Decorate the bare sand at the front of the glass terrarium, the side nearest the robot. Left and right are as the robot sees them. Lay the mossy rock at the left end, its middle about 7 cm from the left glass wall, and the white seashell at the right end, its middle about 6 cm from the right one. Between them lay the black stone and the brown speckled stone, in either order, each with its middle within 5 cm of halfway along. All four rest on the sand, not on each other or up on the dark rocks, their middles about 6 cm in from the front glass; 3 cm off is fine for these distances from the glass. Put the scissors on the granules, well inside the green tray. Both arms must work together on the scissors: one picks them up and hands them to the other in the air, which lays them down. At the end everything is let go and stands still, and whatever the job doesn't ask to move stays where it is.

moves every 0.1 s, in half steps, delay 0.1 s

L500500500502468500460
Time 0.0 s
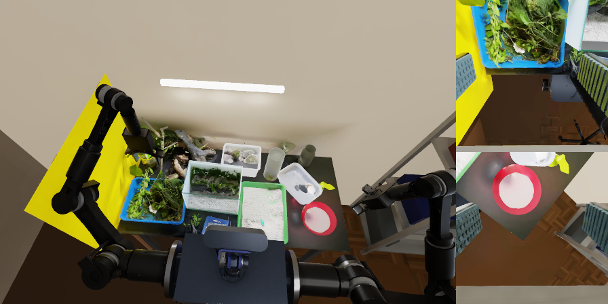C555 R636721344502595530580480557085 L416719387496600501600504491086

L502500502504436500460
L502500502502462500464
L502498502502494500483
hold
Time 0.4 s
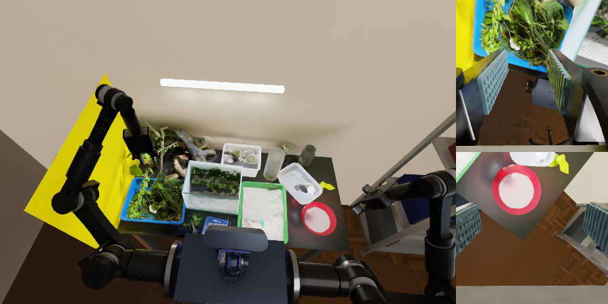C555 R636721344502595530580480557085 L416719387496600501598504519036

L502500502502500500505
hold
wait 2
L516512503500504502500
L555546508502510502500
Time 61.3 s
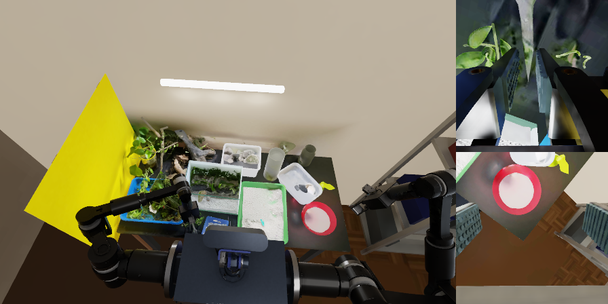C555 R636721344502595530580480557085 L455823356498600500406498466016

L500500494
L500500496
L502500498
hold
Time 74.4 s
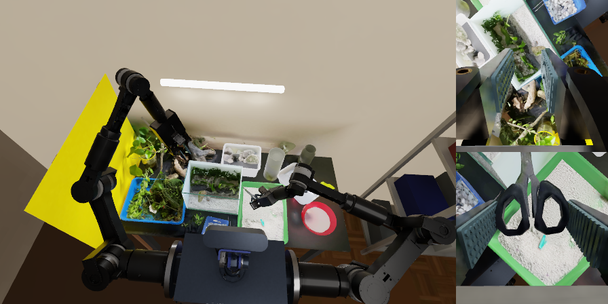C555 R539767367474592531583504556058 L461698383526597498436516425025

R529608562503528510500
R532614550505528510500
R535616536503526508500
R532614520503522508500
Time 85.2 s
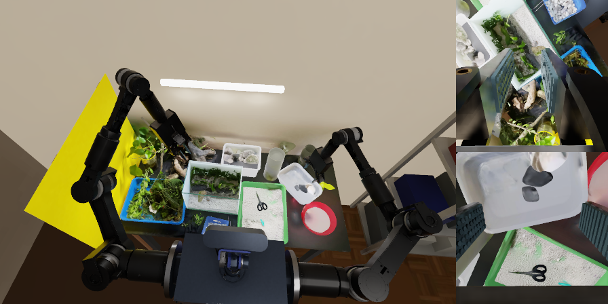C555 R612774403497600507538508408081 L461698383526597498436516425025

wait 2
R507540508500510500500
R523630518500526500500
R537698513500536500500
R532668498498528498500
R518576493498512498500
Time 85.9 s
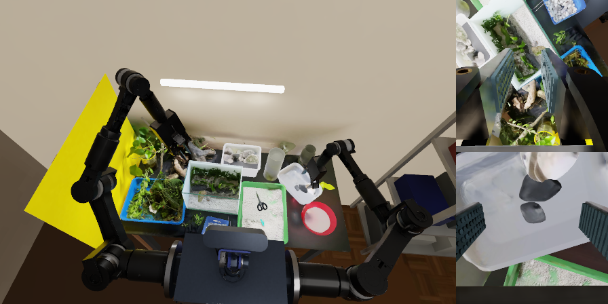C555 R618805405499600507518507402081 L461698383526597498436516425025

R504516498
hold
hold
hold
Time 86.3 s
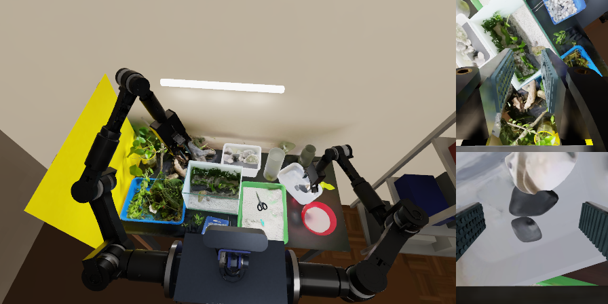C555 R619807405499600507517507402081 L461698383526597498436516425025

R500530504
R499588508500498500500
R498602504
R498556498
R500514498
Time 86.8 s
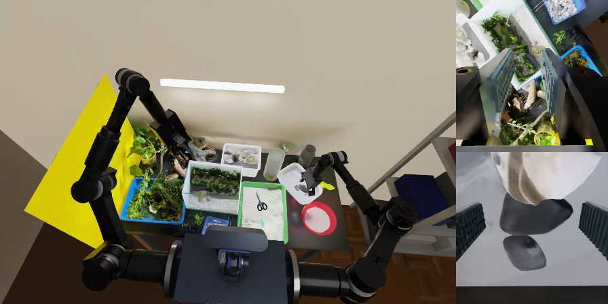C555 R618821406499600507517507402081 L461698383526597498436516425025

hold
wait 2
R500500500500500500495
R500500498500500500495
R500500500500500500491
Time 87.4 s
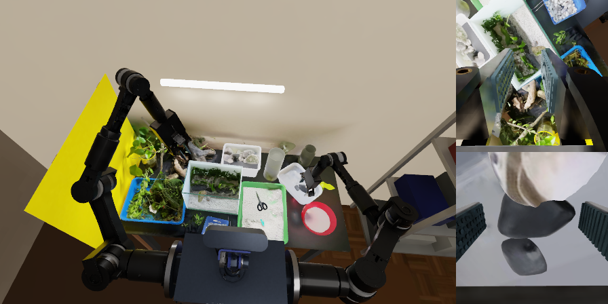C555 R618822406499600507517507402076 L461698383526597498436516425025

R500500500500500500491
R500500500500500500491
R500500500500500500491
R500500500500500500491
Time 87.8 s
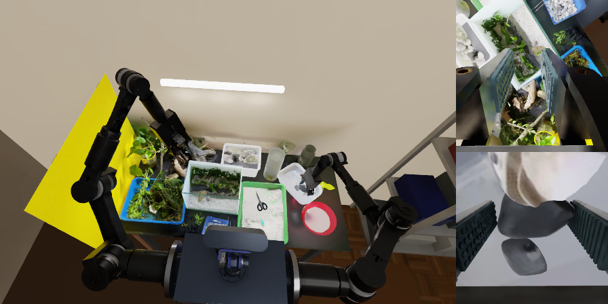C555 R618822406499600507517507402063 L461698383526597498436516425025

R500500500500500500491
R500500500500500500491
R500500500500500500491
R500500500500500500495
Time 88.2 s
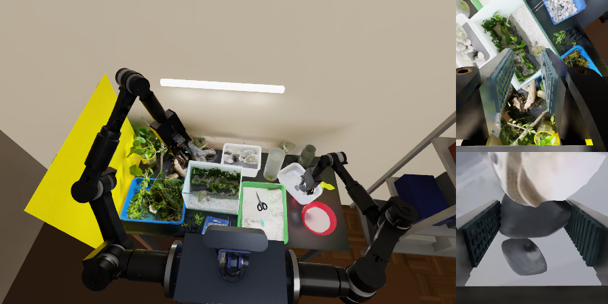C555 R618822406499600507517507402055 L461698383526597498436516425025

R500500500500500500495
R500500500500500500495
R500500500500500500506
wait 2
R494474498
R490446497
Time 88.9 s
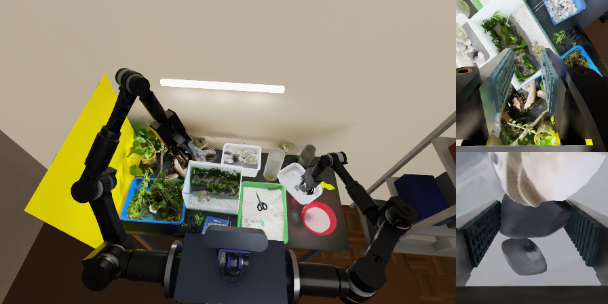C555 R618821406499600507518507402055 L461698383526597498436516425025

R477422494500494500500
R467410492502490500500
R447412492504482502500
R433422489504476502500
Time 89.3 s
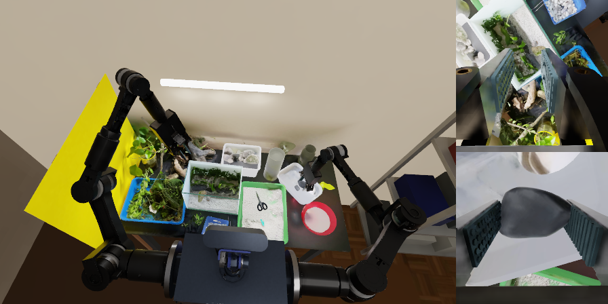C555 R610803405498600508526508404055 L461698383526597498436516425025

R423432486504474500500
R419436486504474500500
R417438486504472500500
R417438486504472500500
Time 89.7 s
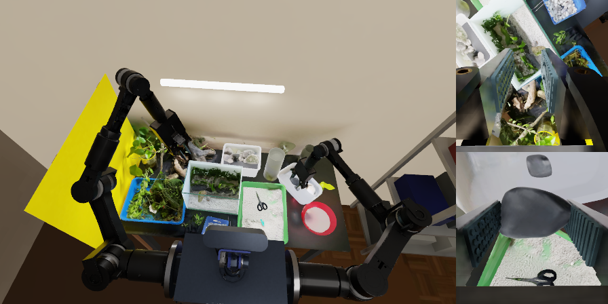C555 R594789401496599510543511411055 L461698383526597498436516425025

R451462491504484500500
R486488499
hold
hold
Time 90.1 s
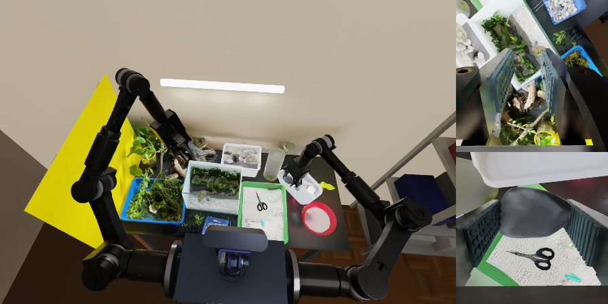C555 R587784400495599512551513415055 L461698383526597498436516425025

hold
R486494503500496502500
R444478508502484502500
R390456508506466504500
R340438504508452505500
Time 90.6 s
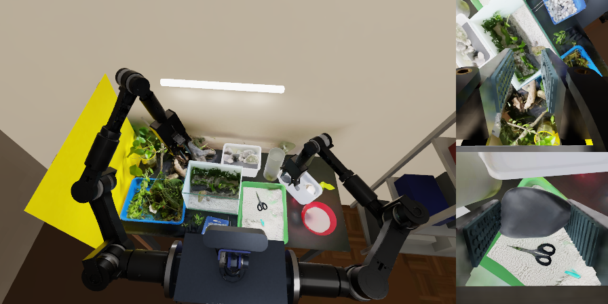C555 R576780401493599512560514422055 L461698383526597498436516425025

R309428490510442503500
R289424469512434501500
R288426447512432501500
R298436426510434499500
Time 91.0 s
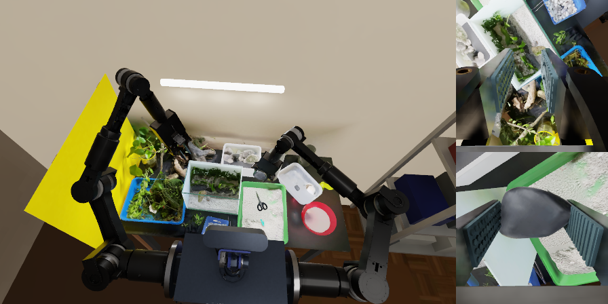C555 R534765395485598515589520459055 L461698383526597498436516425025

R321450415510440497500
R351464414508450495500
R391478430506462496500
R437488454504476498500
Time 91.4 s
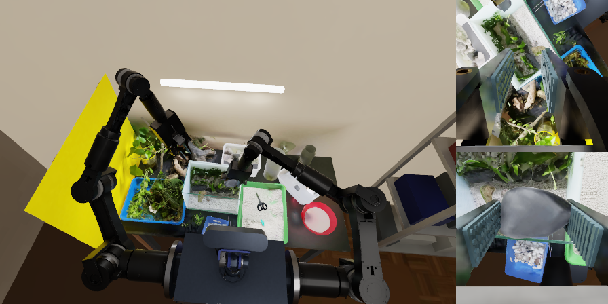C555 R502757378482597514598519496055 L461698383526597498436516425025

R474496480502490500500
R496500498
hold
hold
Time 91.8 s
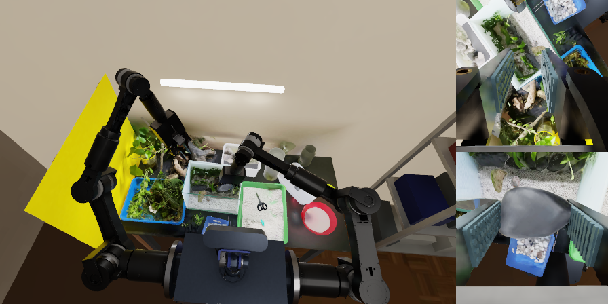C555 R500756376481597513598519500055 L461698383526597498436516425025

hold
R495512508
R482550529498502502500
R470598552498504504500
R460642555498504504500
R459672547
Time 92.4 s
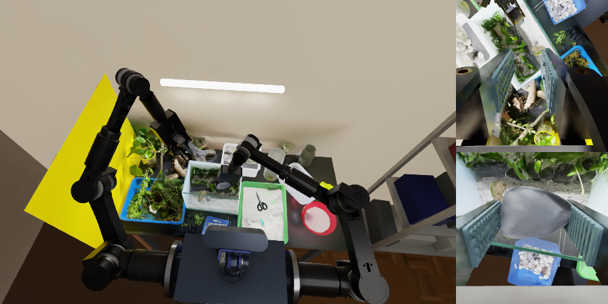C555 R496770385479597514598521498055 L461698383526597498436516425025

R464684527498502500500
R472674504
R481642489498500498500
R489588489
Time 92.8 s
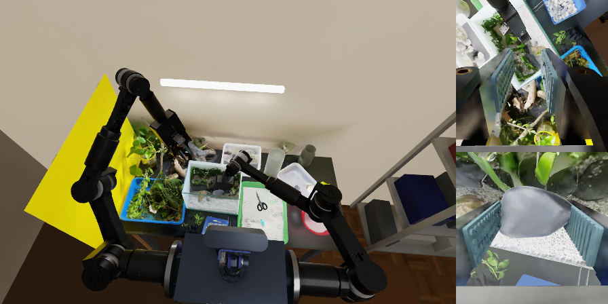C555 R489806390479597514598521496055 L461698383526597498436516425025

R493536490
R498508498
hold
hold
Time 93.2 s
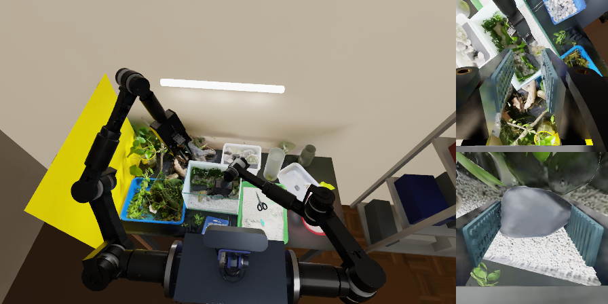C555 R488813389480597513598521496055 L461698383526597498436516425025

hold
R500502498
R500502500
R500502500
R500504498
R500504500
R500504500
R500504500
R500504500
R500504500
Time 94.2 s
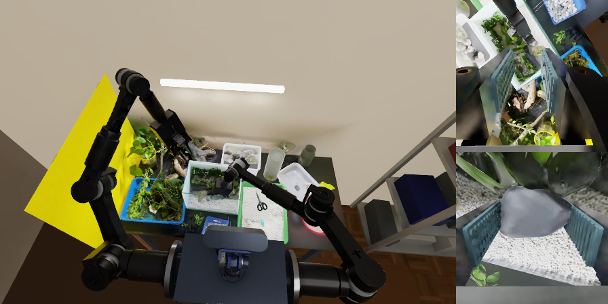C555 R488814389480597513598521496055 L461698383526597498436516425025

R500504500
R500500500
R500500500
hold
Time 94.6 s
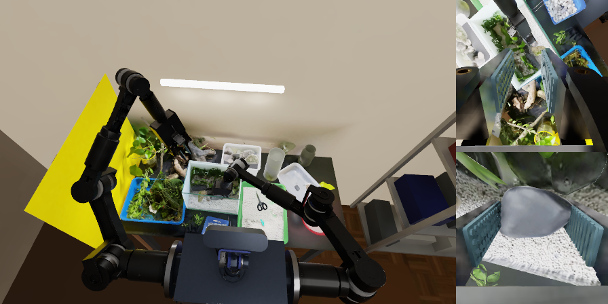C555 R488814389480597513598521496055 L461698383526597498436516425025

hold
R500500500500500500514
R500500500500500500509
R500500500500500500507
hold
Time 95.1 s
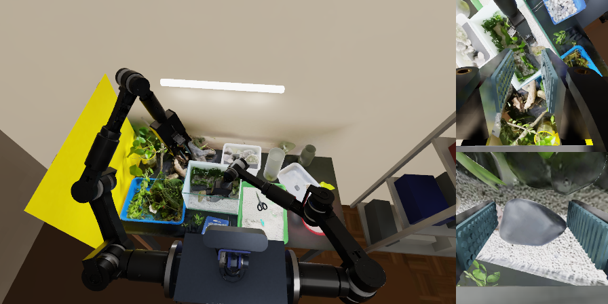C555 R488814389480597513598521496063 L461698383526597498436516425025

hold
hold
R504472498
R506442496
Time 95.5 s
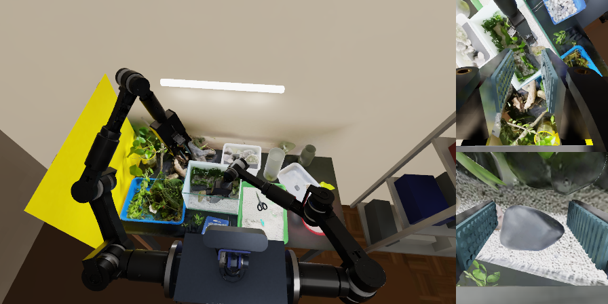C555 R488814389479597513598521497063 L461698383526597498436516425025

R510412497
R512394497
R516388497
R516390497
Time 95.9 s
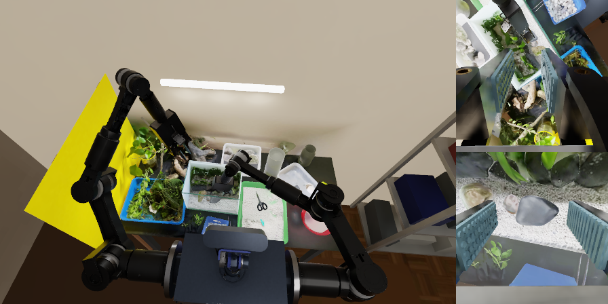C555 R489795387479597513598521497063 L461698383526597498436516425025

R532394500
R546398503500498498500
R565410507500494496500
R577420508502492496500
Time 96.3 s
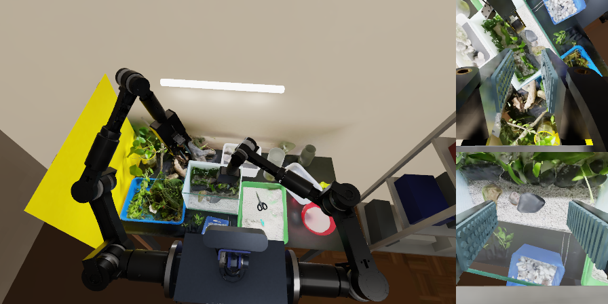C555 R499772387481597512598520499063 L461698383526597498436516425025

R587428512500492496500
R591432511500492494500
R591434511500492494500
R589434512500492496500
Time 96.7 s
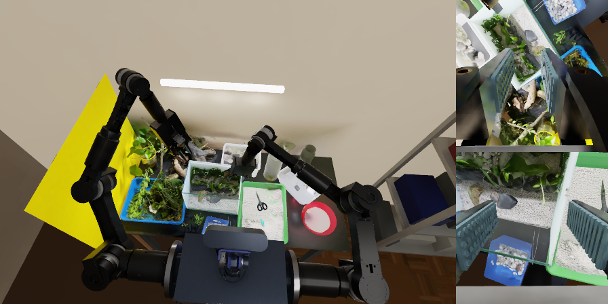C555 R515759388484598511599516505063 L461698383526597498436516425025

R553462508
R514488503
hold
hold
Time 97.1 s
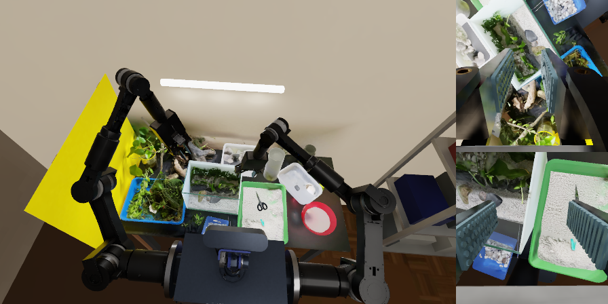C555 R525752390485598511599514507063 L461698383526597498436516425025

hold
R506504504
R530514520502496500500
R563526540502494498500
R596540555502492498500
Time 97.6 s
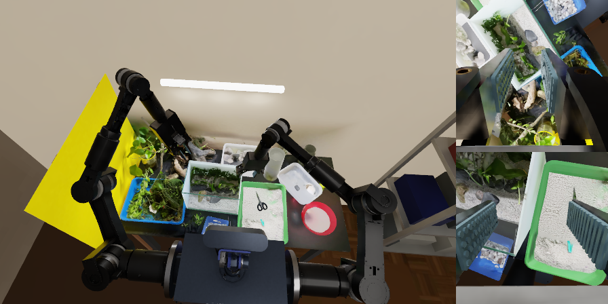C555 R531755393485598511598513511063 L461698383526597498436516425025

R623558561504490498500
R649574561504488496500
R670586552501486492500
R685596537499488490500
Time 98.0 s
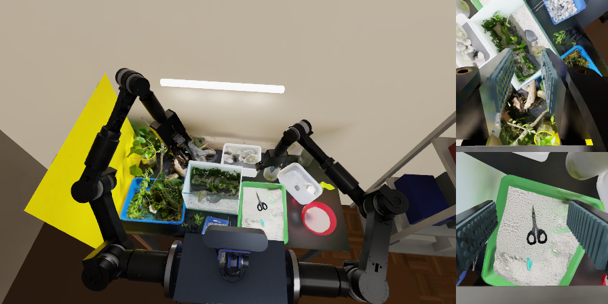C555 R561769406488599512597509523063 L461698383526597498436516425025

R692602518499486488500
R693604502497486486500
R683598485495488486500
R666586472495488486500
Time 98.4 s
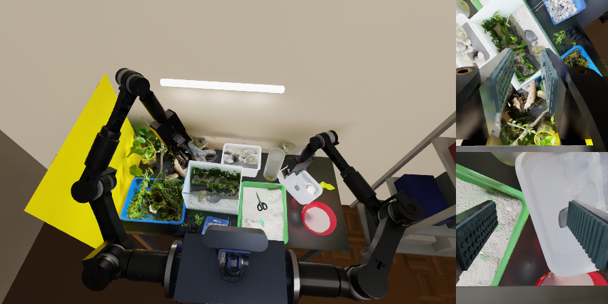C555 R600790408496599509594501534063 L461698383526597498436516425025

R640572468495488488500
R604554470495492490500
R563530479498496494500
R524510492
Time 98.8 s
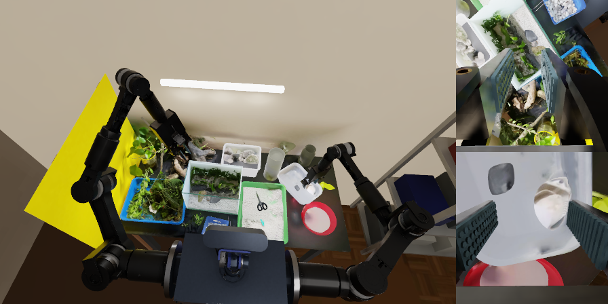C555 R623802402503600506591495540063 L461698383526597498436516425025

R504502498
hold
hold
hold
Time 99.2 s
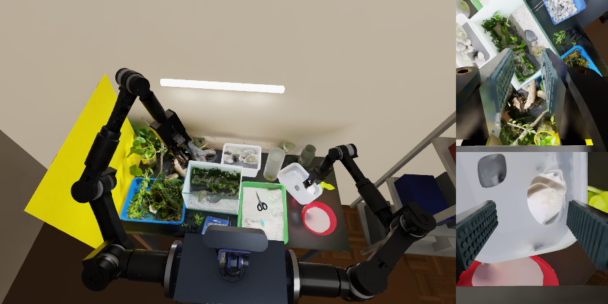C555 R623802402503600507591495541063 L461698383526597498436516425025

hold
R502508500
R502520498500502500500
R502522496
R502512496
hold
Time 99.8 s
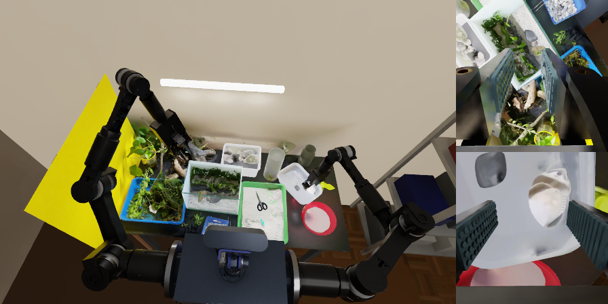C555 R623805402502600506591495541063 L461698383526597498436516425025

hold
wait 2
R506520504
R521556507
R524566504
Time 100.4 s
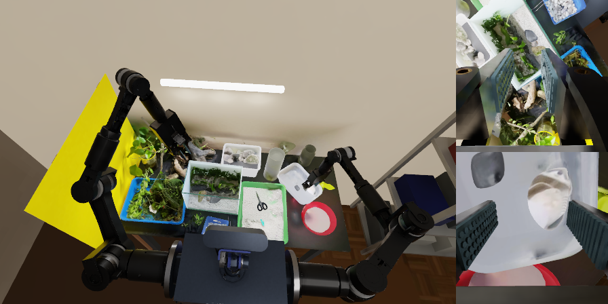C555 R625810402502600507592495540063 L461698383526597498436516425025

R514536499
R502508500
hold
hold
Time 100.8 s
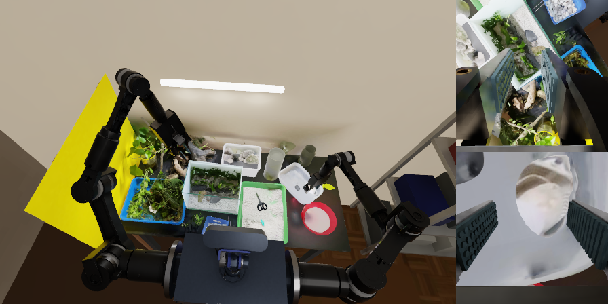C555 R627816402502600506592495540063 L461698383526597498436516425025

hold
R496504498496502502500
R490512499490502507500
R486512499490500507500
R490504501
R496502500
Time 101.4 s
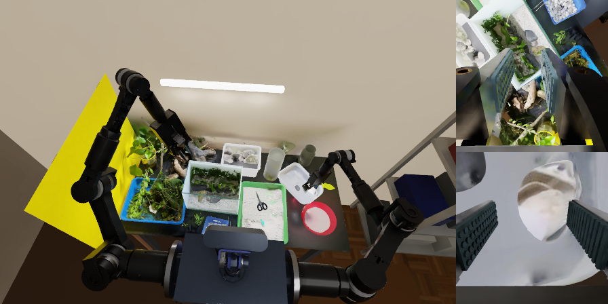C555 R626817403499600502592500539063 L461698383526597498436516425025

hold
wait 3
R500504500
R500504500
R500504500
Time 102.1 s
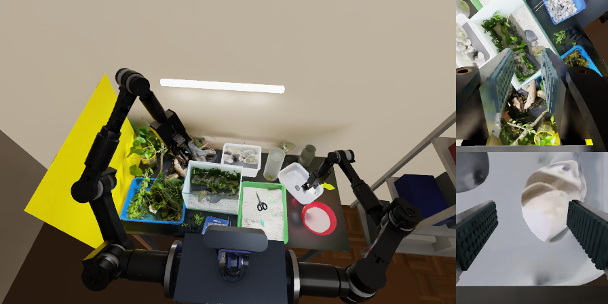C555 R625817403499600501592500539063 L461698383526597498436516425025

R500504500
R500504500
R500500500
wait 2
R500498500
R500496500
hold
R498498500
R496500498
R496500496500500502500
R496500498
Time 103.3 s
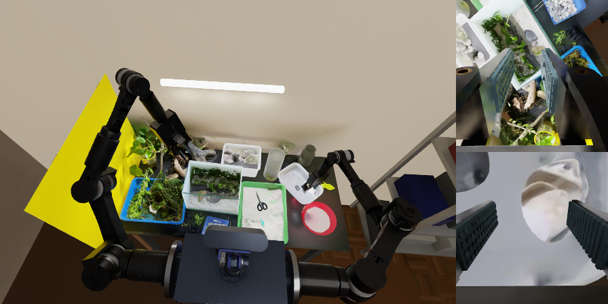C555 R624817402498600501592501540063 L461698383526597498436516425025

R496500498
R498500498498500502500
R496502498
hold
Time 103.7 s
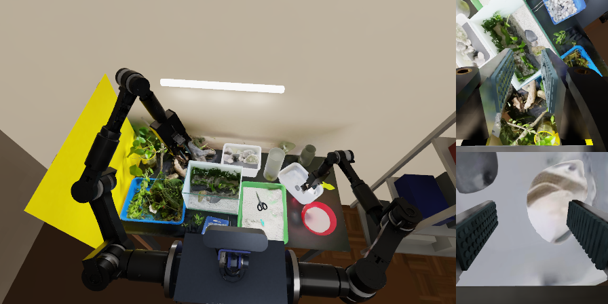C555 R624817402497600501592502540063 L461698383526597498436516425025

R498500498
R496500498
R496500498
R496500498498500502500
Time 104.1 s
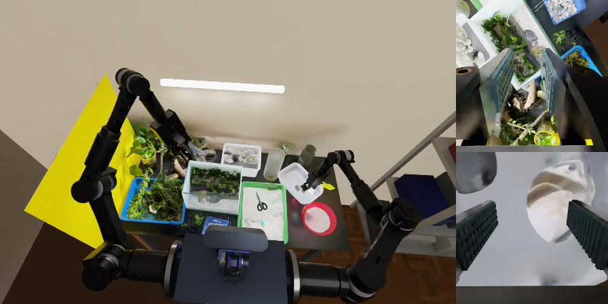C555 R623817402497600501592502540063 L461698383526597498436516425025

R496500498
R496500498
R496500498
R494500498500500502500
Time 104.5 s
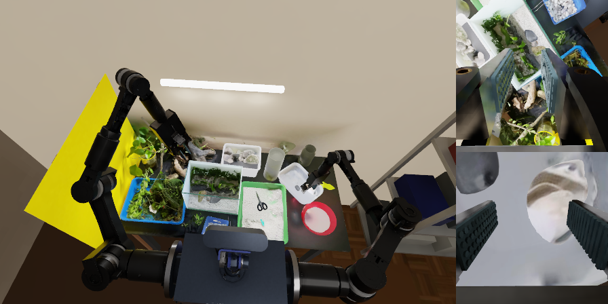C555 R623817402497600501592503539063 L461698383526597498436516425025

R496500498
hold
hold
hold
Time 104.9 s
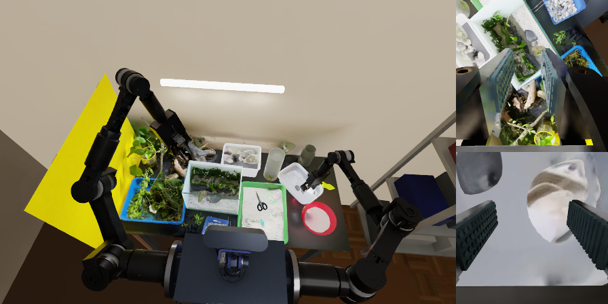C555 R623817402496600501592504539063 L461698383526597498436516425025

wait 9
R500494500
R500490500
R502492502502498498500
R504496504
R504498504504496498500
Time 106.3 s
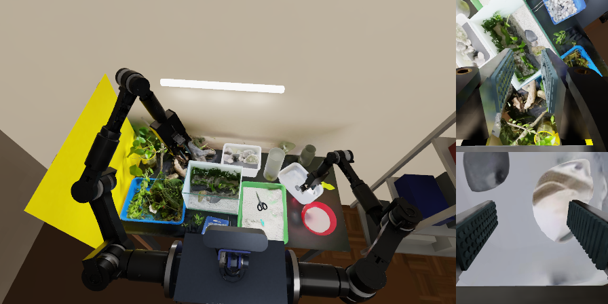C555 R621817401496600500591503541063 L461698383526597498436516425025

R506498504504496496500
R506498502
R504498502502498498500
R504498504504498498500
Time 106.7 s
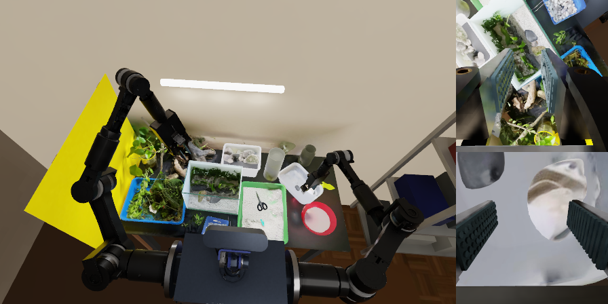C555 R623816401498600502590501543063 L461698383526597498436516425025

R506498504504498498500
R506498502
R504498502502498498500
R504498504502496496500
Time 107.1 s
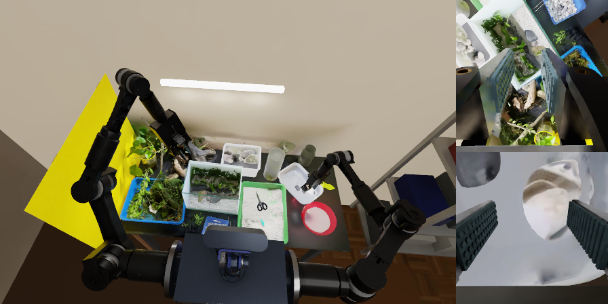C555 R624816402500600504590499544063 L461698383526597498436516425025

R504498504
R504498504502498498500
R504498502504498498500
R504498502
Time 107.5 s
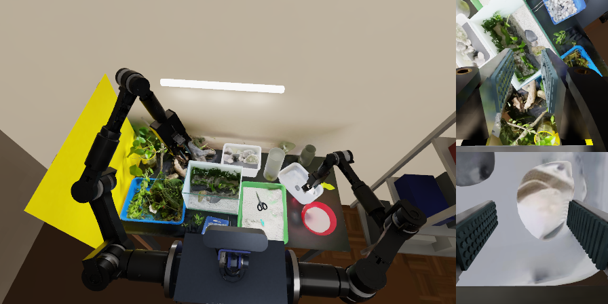C555 R625816402502600505588496547063 L461698383526597498436516425025

hold
hold
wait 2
R500512500
R500534500
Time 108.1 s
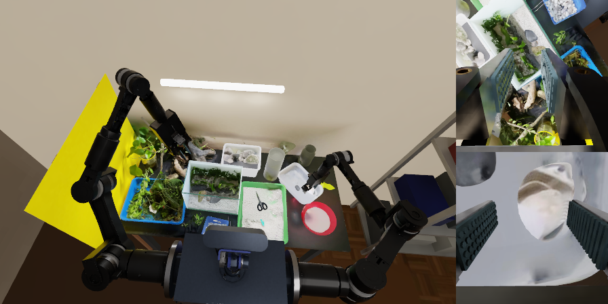C555 R625816403502600506588495546063 L461698383526597498436516425025

R500538500
R498522498
R498506500
hold
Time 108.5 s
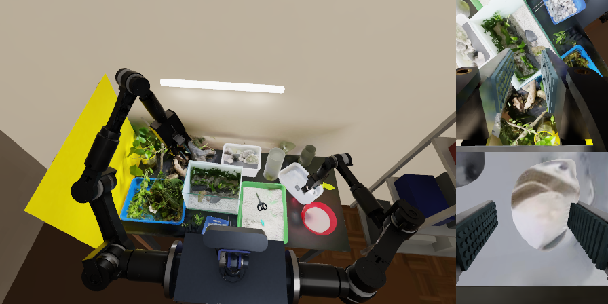C555 R625821403502600506589495546063 L461698383526597498436516425025

hold
hold
R500500498500498500495
R500500498500498500495
R500500500500500500491
